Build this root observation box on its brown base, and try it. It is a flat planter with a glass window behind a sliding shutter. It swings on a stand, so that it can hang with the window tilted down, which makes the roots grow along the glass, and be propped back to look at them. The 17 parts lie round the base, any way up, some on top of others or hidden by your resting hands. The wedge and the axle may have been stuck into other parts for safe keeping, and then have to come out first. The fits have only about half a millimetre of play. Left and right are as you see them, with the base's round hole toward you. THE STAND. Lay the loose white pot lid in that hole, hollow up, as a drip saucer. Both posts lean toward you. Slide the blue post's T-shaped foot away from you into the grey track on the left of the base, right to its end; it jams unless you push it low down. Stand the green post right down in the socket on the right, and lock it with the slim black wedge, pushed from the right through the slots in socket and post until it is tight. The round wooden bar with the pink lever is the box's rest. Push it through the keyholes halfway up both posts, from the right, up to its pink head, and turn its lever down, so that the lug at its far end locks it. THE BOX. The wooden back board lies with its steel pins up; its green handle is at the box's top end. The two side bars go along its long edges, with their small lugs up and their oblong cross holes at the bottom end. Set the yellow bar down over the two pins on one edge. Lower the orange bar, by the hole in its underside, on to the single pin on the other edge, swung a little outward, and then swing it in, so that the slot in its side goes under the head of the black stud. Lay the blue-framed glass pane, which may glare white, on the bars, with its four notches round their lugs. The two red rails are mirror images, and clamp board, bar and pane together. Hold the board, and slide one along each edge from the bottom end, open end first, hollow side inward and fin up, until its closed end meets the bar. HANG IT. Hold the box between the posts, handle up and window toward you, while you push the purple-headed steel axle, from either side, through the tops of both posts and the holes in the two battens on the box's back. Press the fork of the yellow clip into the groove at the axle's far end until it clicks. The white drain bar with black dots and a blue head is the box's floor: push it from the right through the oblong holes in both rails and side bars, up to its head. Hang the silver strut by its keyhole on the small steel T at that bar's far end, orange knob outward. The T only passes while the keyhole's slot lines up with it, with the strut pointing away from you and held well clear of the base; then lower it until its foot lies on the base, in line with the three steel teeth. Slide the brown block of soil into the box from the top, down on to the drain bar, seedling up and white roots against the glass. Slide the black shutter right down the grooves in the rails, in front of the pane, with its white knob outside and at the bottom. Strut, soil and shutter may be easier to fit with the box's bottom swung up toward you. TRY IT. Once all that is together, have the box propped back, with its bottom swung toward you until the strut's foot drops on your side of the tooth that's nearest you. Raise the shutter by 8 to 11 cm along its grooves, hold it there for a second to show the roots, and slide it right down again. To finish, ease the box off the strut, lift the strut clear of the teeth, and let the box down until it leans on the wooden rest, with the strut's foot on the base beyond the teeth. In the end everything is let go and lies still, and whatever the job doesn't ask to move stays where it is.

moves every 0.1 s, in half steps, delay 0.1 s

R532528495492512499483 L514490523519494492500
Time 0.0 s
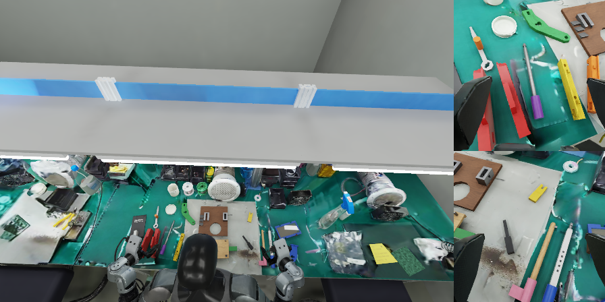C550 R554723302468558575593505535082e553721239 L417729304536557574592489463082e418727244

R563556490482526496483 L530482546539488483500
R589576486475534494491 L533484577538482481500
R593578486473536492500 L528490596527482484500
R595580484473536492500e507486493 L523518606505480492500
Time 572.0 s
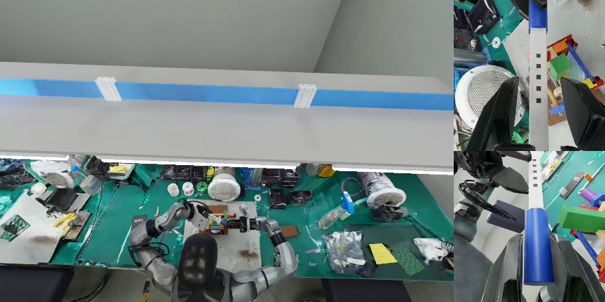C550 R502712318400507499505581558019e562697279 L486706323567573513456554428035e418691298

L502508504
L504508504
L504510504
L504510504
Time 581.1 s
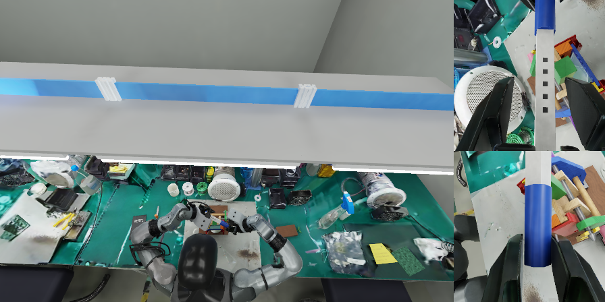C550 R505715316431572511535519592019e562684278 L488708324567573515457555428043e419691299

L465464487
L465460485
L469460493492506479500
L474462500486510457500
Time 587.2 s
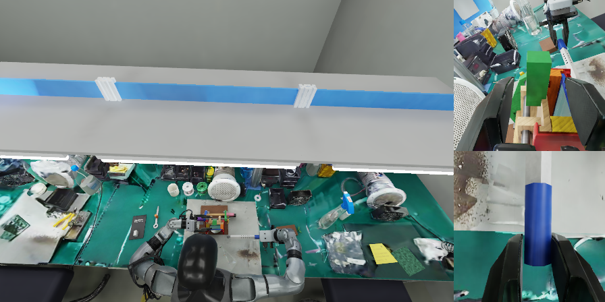C550 R551752316450585516498480598019e566697266 L487723322599511506501543409043e414719282

L514500503
L514500503
L512500503
L512500503
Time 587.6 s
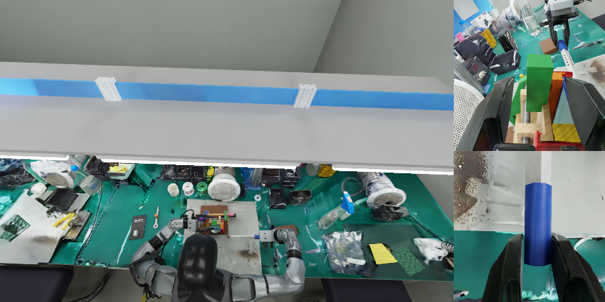C550 R551752316450585516498480598019e566697266 L489723322599511506501542409043e414720283

L510500503
L510498503
L510498503
L510498503
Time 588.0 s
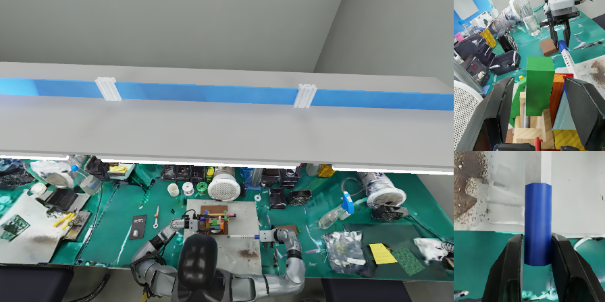C550 R551752316450585516498480598019e566697266 L491723323599511506501542409043e415720284

L510498501
L510498501
L510498503
L510498503
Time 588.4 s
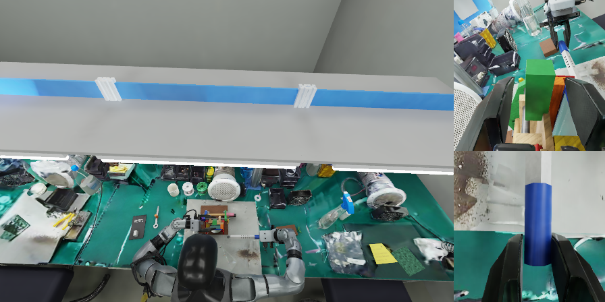C550 R551752316450585516498480598019e566697266 L492723323599511506501542409043e416720284

L510500503
L510500503
L508498503
L504498504
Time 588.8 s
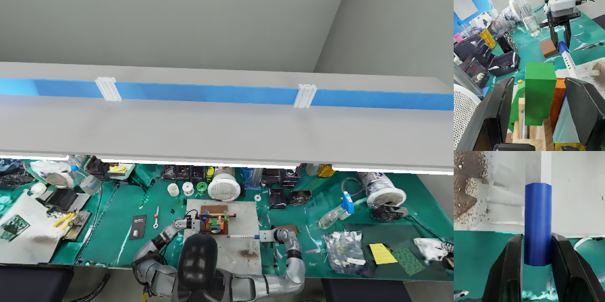C550 R551752316450585516498480598019e566697266 L493723323599511506501542409043e416721285

L504498504
L504498502
L502498504
L502498504
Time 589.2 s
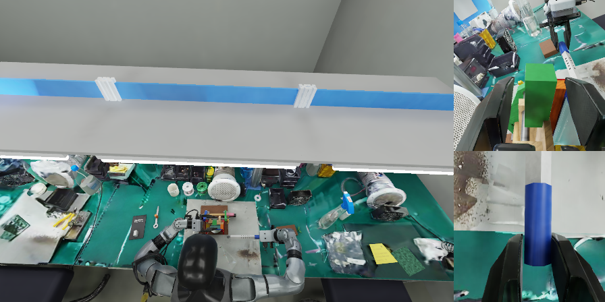C550 R551752316450585516498480598019e566697266 L494724323599511506501542409043e417721285

L502498504
L502498502
L502498504
L502498502
L502498504
L502498504
L502498504
L502498502
L502498502504500502460
L502498502502500500460
L502498502502500500470
L502498500502500500480
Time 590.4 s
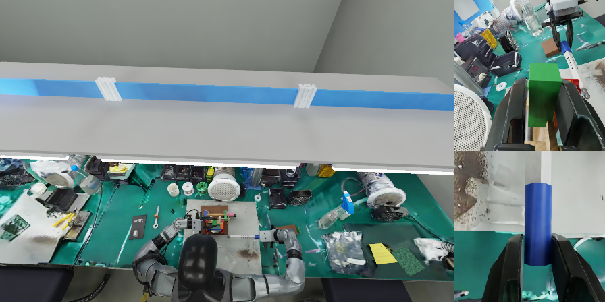C550 R551752316450585516498480598019e566697266 L494723323599511507502543410020e417721285

L502500500502500502480
L502500498502500502480
hold
hold
hold
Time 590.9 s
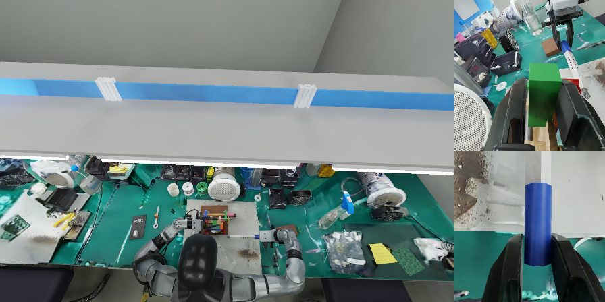C550 R551752316450585516498480598019e566697266 L494723323599511507502543410020e417721285

hold
L499492508486500499490
L497486516472498498490
L496484522460498497490
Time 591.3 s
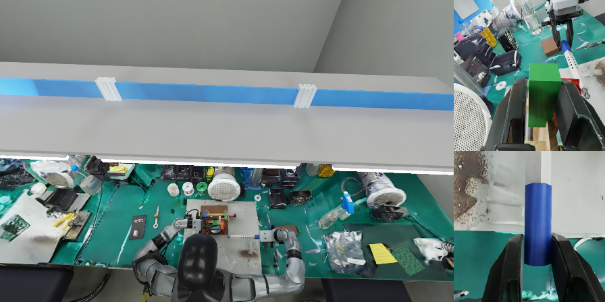C550 R551752316450585516498480598019e566697266 L494723324599512507501540409020e417720286

L496486524457498496490
L496486526457498496490
L496488526456496498490
L496490526456496498490
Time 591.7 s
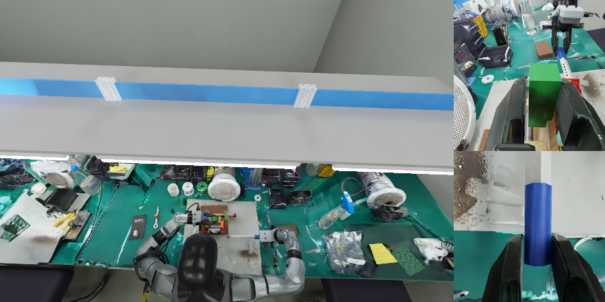C550 R551752316450585516498480598019e566697266 L494721327599513504502517401020e418718289

L496492526458496498490
L498494520472498496490
L498496518474498498490
L498496520474496498490
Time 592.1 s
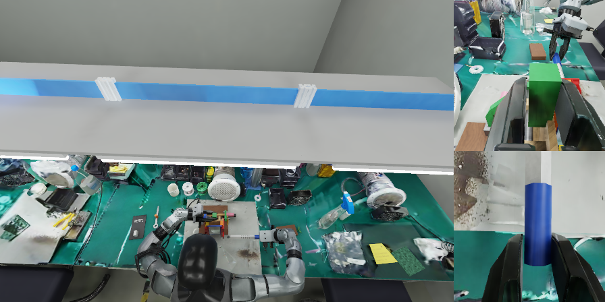C550 R551752316450585516498480598019e566697266 L493721330599513502502495400020e419717292

L496496520472496498490
L496498520474496498490
L496500520474496500490
L498500518476498500490
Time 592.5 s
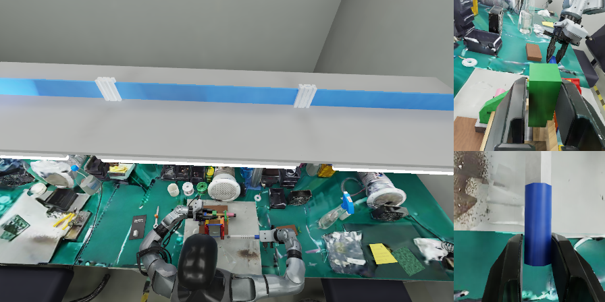C550 R551752316450585516498480598019e566697266 L493720332599513500503482402020e421716294

L498500518478496500490
L495500516480496500490
L495502516482496500490
L497502514482496500490
